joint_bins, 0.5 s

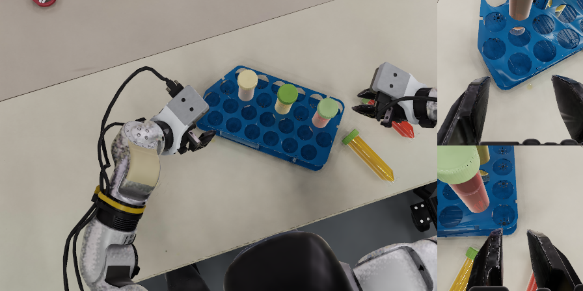R joints -1 -66 -14 6 27 22 67, 267 -285 86, 48 53 -70, 73 -68 -1, 22. L joints -60 28 -33 4 -16 62 -51, 337 -9 87, 21 -65 -73, -95 -32 2, 55. Camera 86 55 963, 22 -9 -97, -37 -93 0

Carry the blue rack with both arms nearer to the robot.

123 130 132 133 127 125 129 65 123 121 123 143 130 119 126 171
